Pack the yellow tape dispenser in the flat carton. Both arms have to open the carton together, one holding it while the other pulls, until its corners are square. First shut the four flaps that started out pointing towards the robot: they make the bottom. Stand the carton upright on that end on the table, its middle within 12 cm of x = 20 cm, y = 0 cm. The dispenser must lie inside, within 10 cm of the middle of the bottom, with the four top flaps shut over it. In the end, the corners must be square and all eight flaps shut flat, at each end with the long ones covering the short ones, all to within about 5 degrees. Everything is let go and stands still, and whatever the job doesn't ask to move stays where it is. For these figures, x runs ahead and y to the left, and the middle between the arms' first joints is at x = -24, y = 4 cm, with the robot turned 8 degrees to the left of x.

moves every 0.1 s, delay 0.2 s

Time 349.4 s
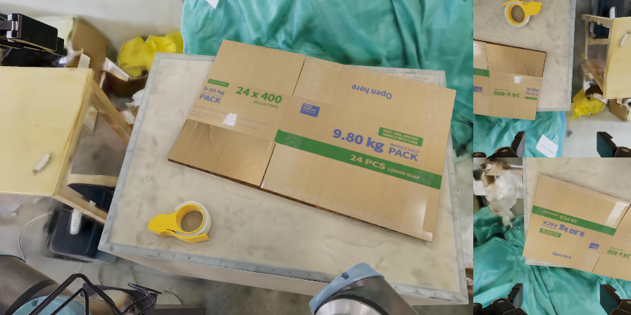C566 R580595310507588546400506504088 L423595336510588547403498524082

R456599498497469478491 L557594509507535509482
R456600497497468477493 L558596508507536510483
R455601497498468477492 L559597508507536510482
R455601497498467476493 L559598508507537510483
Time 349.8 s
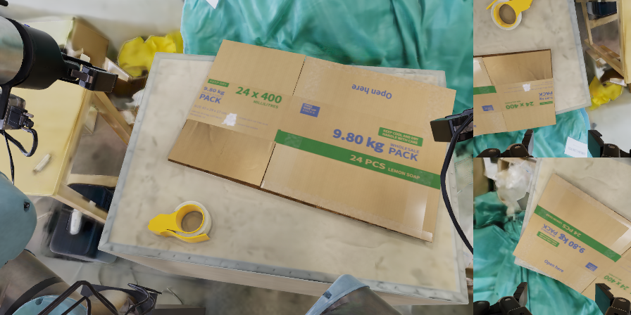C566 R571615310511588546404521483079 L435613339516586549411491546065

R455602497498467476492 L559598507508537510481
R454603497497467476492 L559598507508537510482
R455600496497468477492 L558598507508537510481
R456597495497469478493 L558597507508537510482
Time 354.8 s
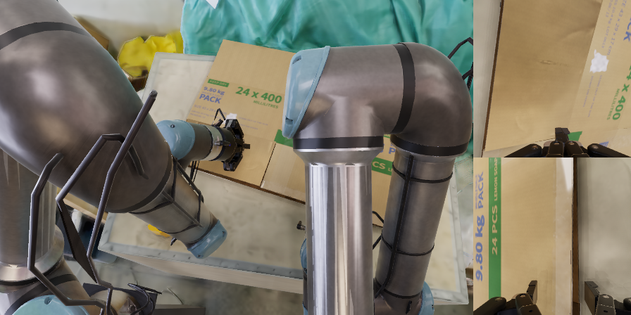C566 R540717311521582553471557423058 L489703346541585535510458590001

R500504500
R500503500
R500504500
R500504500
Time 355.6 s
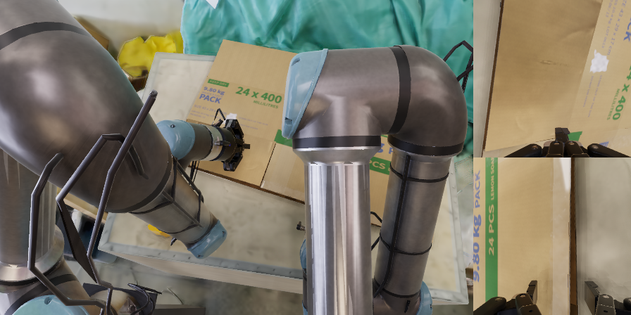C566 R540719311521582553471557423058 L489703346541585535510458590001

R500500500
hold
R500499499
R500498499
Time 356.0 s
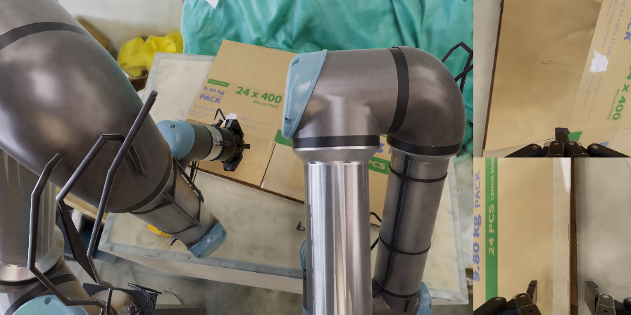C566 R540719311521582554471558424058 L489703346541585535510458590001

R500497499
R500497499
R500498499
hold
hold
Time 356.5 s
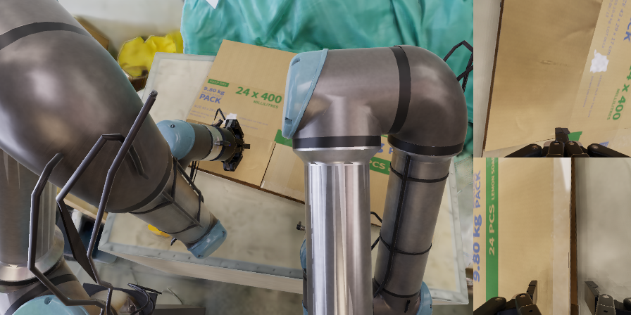C566 R540719311521582554471557423058 L489703346541585535510458590001

hold
R501497503
R502494506
R503494509
R504495511
R504494512
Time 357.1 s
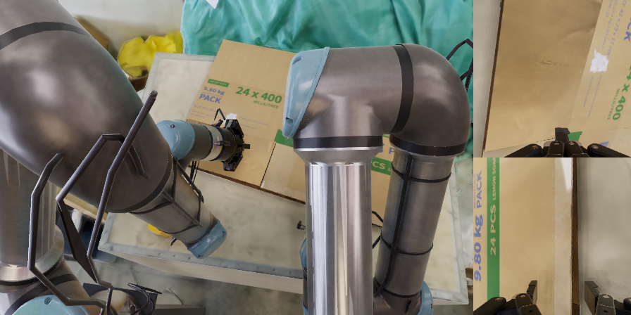C566 R540718312520582553471557423058 L489703346541585535510458590001

R505493513
R504488512
R504482511499499500500
R504472511498499501500
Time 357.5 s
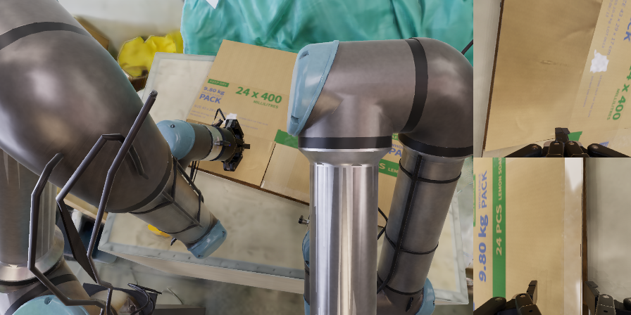C566 R541716314520582553471557423058 L489703346541585535510458590001

R504462512496500502500
R506455516493500503500
R507451519490500504500
R509452523487500505500
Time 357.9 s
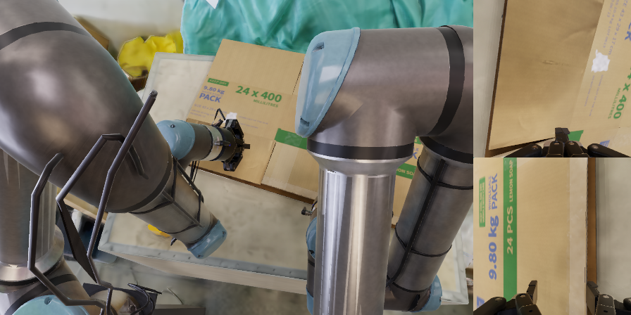C566 R542709317519584551470555422058 L489703346541585535510458590001

R510453527485500505500
R512457532481500507495
R514460535479500508495
R515464540474500509493 L517503496502504500500
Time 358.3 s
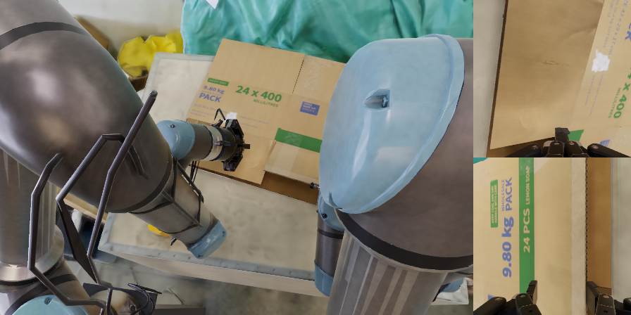C566 R543700322516589543468546417058 L489703346541585535510458590001

R517468544471500511490 L534506492505508499500
R521475543469500511500 L559511486508513498500
R525481541468500512500 L578515481511517497500
R538493523476500509500 L591519478513519496500
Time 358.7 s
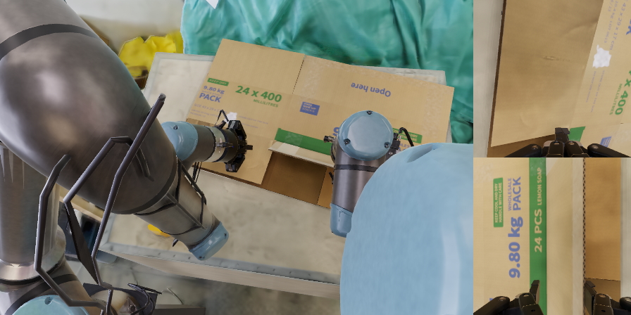C566 R548691333508597521465522409052 L494703345542584535513457589001

R550504506483500506500 L599521476514520496500
R554511493490500504500 L599526481512517496500
R554515486495500502500 L598531487510514497500
R541512488 L584532494506509498500
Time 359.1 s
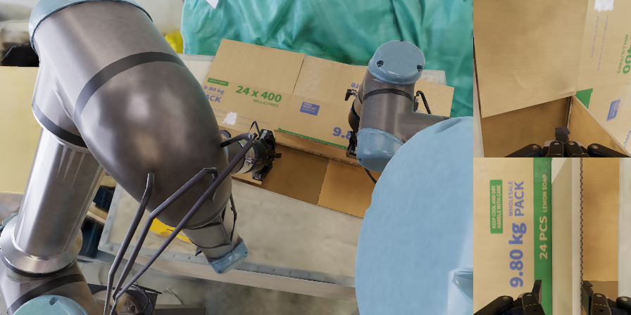C566 R555690338501600503465503407048 L513707340549579536524448582001

R527509490 L571531499504506499500
R515506494 L551528502502503499500
R508503497 L536525503
R504502499500500500460 L522518503
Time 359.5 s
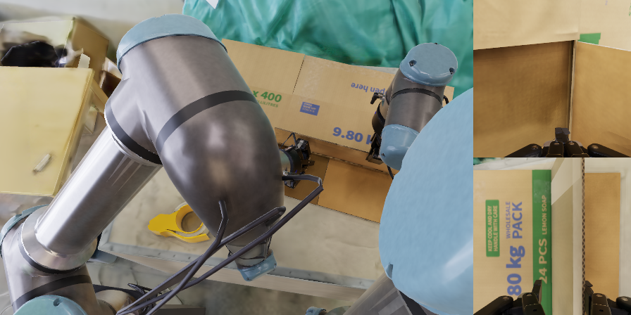C566 R566692335500600500465500406048 L535715338554576536530443576001

R502501500500500500460 L513512502
R501501500500500500460 L507507502
L503503501
R499501500500500500463 L501501501
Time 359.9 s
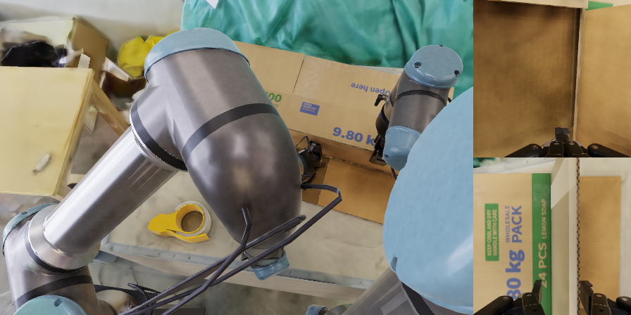C566 R567693334500600500465500406037 L540720338555576536530442576001

R499500500500500500478 L500500500
R499500500500500500492
R499500500500500500493
hold
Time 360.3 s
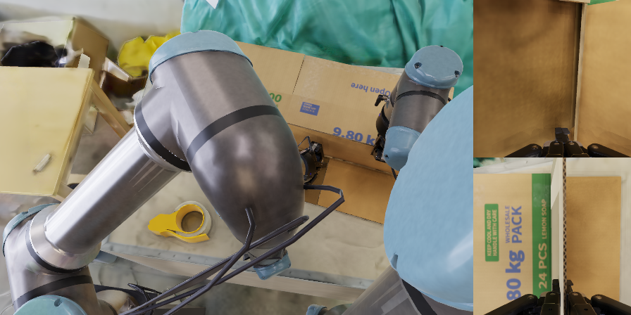C566 R567693334500600500465500406006 L541720339555576536530442576001

hold
hold
hold
hold
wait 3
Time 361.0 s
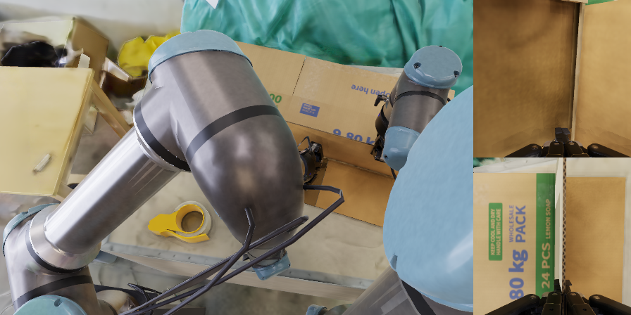C566 R567693334500600500465500406004 L541720339555576536530442576001

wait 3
R500490501
R499480501501500501497 L500500501
R498464502501500502497
R496450504502500503497 L499500501
R491436505502500504497 L499501502
R486425507502500505497 L498501502
R479419509502500505497 L499501503
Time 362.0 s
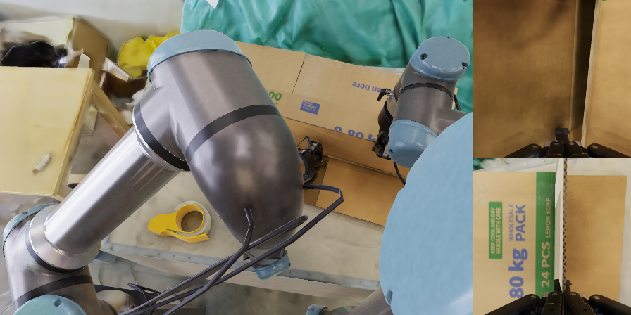C566 R566686334498600500465499406004 L541720339555576536530442576001

R473416511503500505497 L500501504
R466416513503500505497 L503501510
R461417515503500505497 L505501515
R454421517503500505497 L506501519
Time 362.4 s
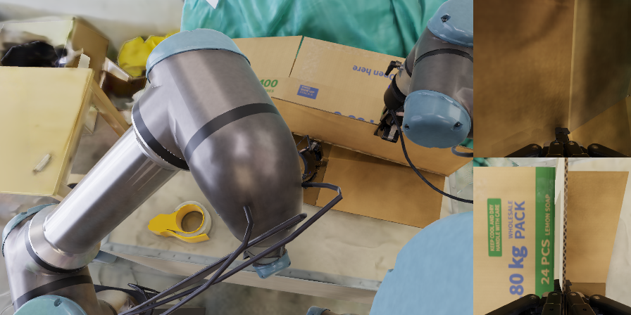C566 R561666336494600502465499406004 L541720340555575536530442576001

R449424519502500505497 L507501521
R443429521502500506496 L506502518
R439433522502500506496 L504502514
R434438524502500506496 L502502509
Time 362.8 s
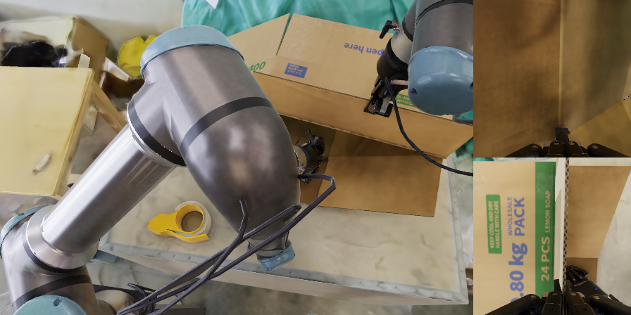C566 R552650340490599503465500406004 L542719344555575536530442576001

R430443525503500506496 L501502505
R426450527503500505496 L500502502
R423456528503500505496 L499502501
R420464529502500505496 L499502500
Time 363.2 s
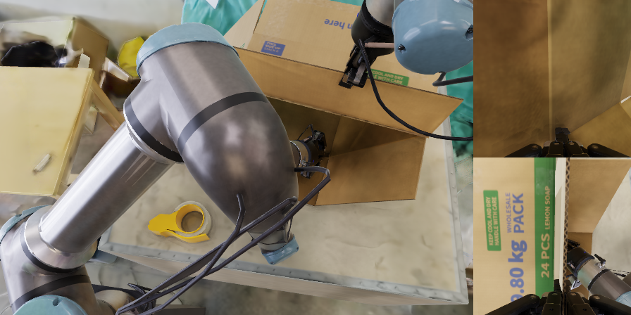C566 R535633347485599505465500406004 L543719346555575536530442576001

R417469530502500506496
R422477528502500505496
R428483526502500505496
R438489522502500504496
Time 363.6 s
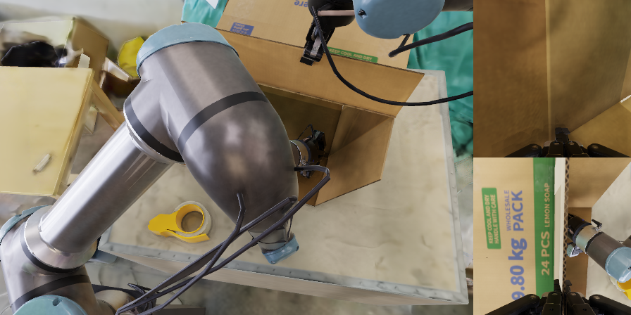C566 R518626353482598507465500406004 L543720347555576536530442576001

R447492520502500504496
R462495514501500503496
R475496510
R486497506
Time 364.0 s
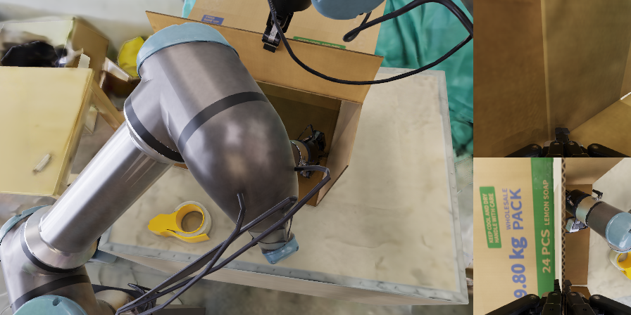C566 R502623359478597508465500406004 L543720347555576536530442576001

R492497504
R496498503
R497498502
R498498501
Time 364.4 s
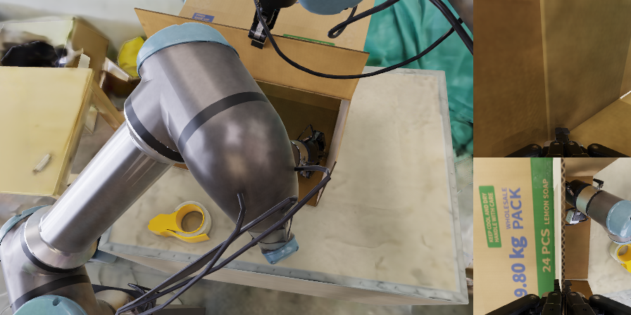C566 R499623360477597508465499406004 L543720346555576536530442576001

R499498501
hold
hold
hold
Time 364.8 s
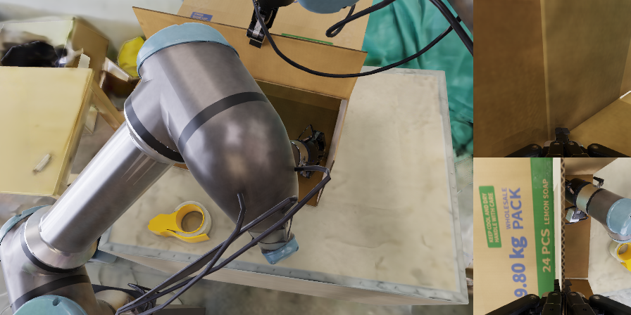C566 R498622360477597508465499406004 L543720346555576536530442576001

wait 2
R503500498 L503498498
R506500496 L505496497
R513500490500498500497 L513496492500498500500
R519501484500497500497 L520496489500497500500
R529501479500495500496 L530497486500495500500
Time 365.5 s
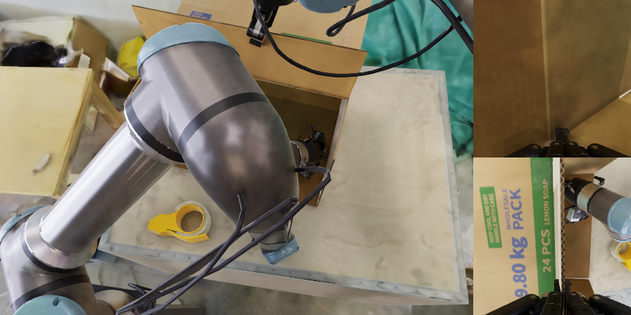C566 R499622360477597508465500406004 L544720346555576536530442576000

R536502476500494500496 L538497485500494500500
R542502478500493500497 L545498488500493500500
R546502480500493500497 L549498492500492500500
R546502486499493500496 L549498497500493500500
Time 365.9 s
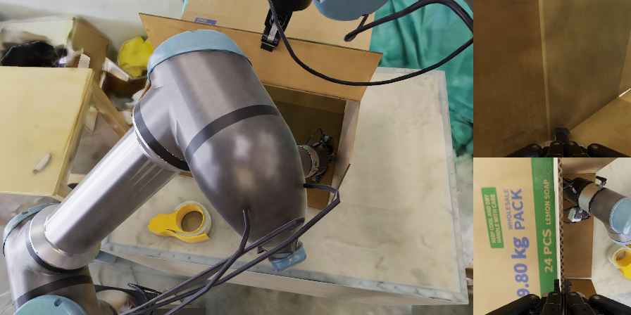C566 R505622356476597508468500405004 L549719343553576538528442577000

R544502490499494500496 L547498501500493500500
R536503493499495500496 L538499503500494500500
R529503495499496500496 L530499503500496500500
R519503497 L519499503
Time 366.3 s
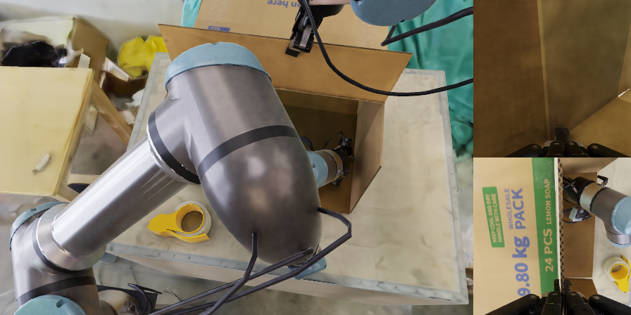C566 R515622353476597507474501403004 L561719341551576541523443578000

R512502497 L512499502
R507502498 L506499501
R504502498 L503499501
R502502498 L502500501
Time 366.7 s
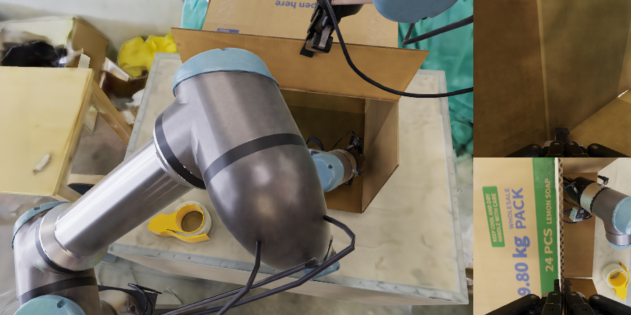C566 R520622352476597506476501403004 L566719342550576542521443579000

R501502498
R501502498
R500502498
R500502499
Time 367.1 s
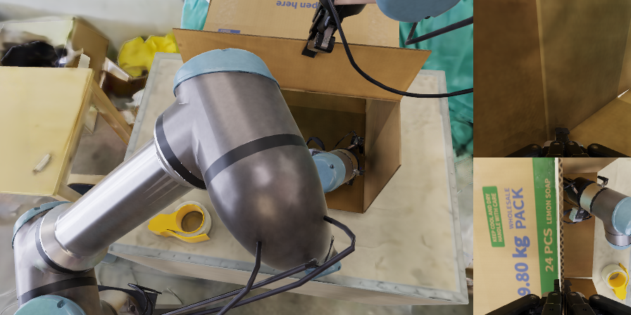C566 R521622352476597506477500403004 L567719342550576542521443579000

hold
hold
hold
hold
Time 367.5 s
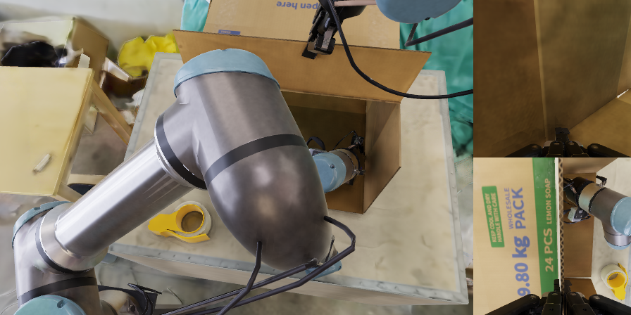C566 R521622352476597506477500403004 L567719342550576542521442579000

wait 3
R500500500500500500536 L491484492
R500500500500500500536 L482467485
R517491495500500500537 L465447479496495499500
R534482490500500500536 L451432476493490497500
R561480483500500500527 L435427478485481496500
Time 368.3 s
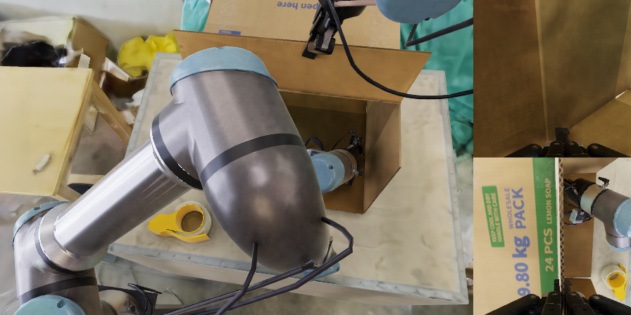C566 R521622352476597506477500403013 L564715340549576542521443579000

R581479478501500500512 L423425481480473494500
R596487475 L415426485475468494500
R605495473 L411428487472464493500
R610502472 L409429488470462493500
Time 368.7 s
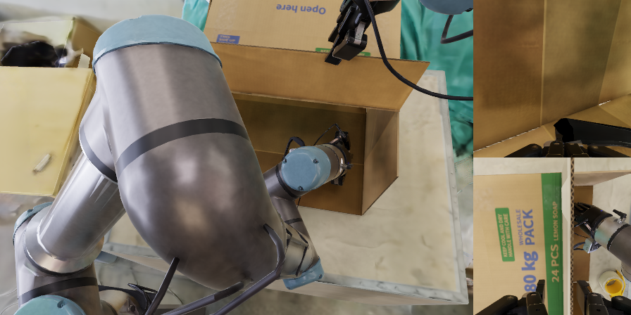C566 R536618348476597506477500403041 L549697335545580540505453588000

R613505472 L407429488469461492500
R608516467501500501500 L407429488469460492500
R602525463502500502500 L406429488468460492500
R574546454506499504481 L406430489471464493500
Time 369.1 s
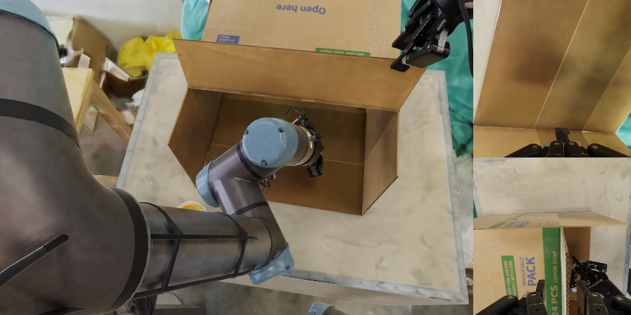C566 R563619341476597506477500403041 L527680333539586532474477594000

R547564447509499507481 L406432490474468494500
R521579443512499508467 L405434494481476495500
R503589441514499510467 L403436497486483496500
R486592444513499509470 L401439501492489497500
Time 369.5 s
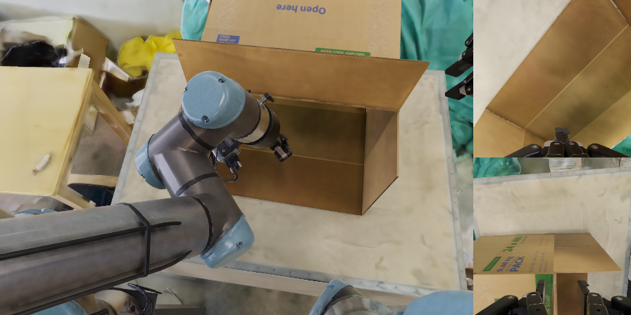C566 R580630330472595511477504403030 L505663332535591522447500585000

R474593448512499508479 L399442504495494498500
R467581458509500505488 L396453507495498498500
R464569468506500503493 L393463509494500497500
R472547479503500502500 L392480511491502494500
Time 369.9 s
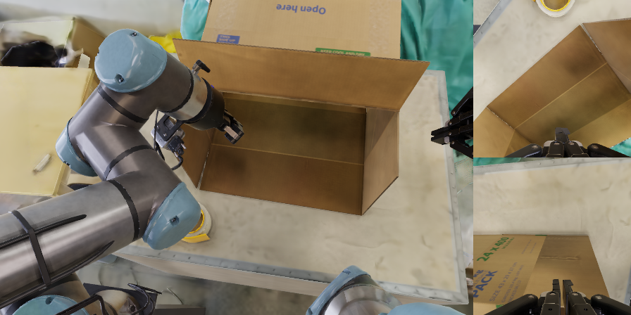C566 R578650319466592519477512403005 L484651333535592519440507580000

R481529487 L392495513489502493500
R489515493 L413525511491502493500
R494507497 L435552509492502494500
R497503498 L461563505495501495500
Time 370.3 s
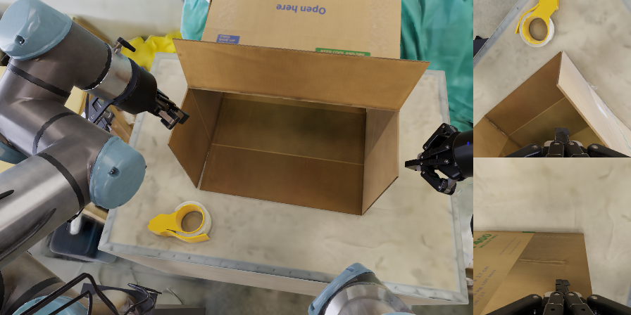C566 R570664312464590522477515404000 L455646336539592511441515579000

R498501499 L480567502497501497500
L491550500
L497533499
L499518499
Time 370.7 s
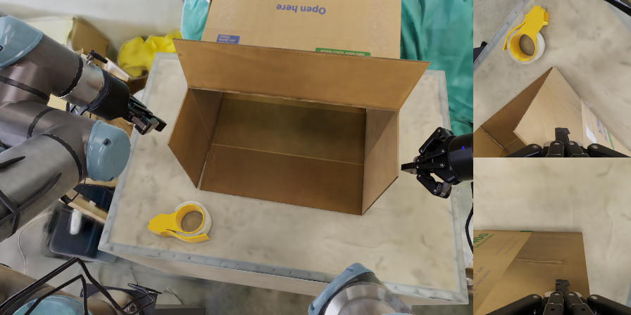C566 R570664312464590523477515404000 L446660338542590507442521579000

L499509499
L500504500
hold
hold
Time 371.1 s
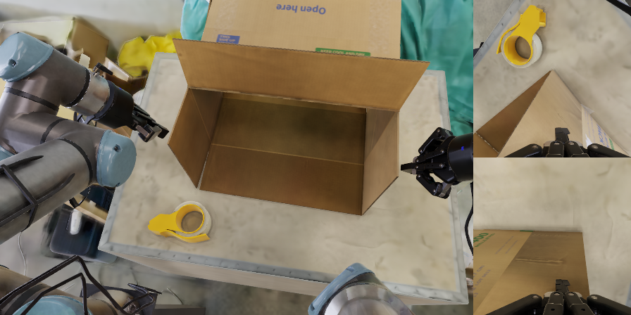C566 R569664312464590523477515404000 L446664338542590506443521579000

hold
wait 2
R503513510501500502500 L502497509504506498500
R505526518501500504500 L504495518507512497500
R508545532502500508500 L508492531512521494500
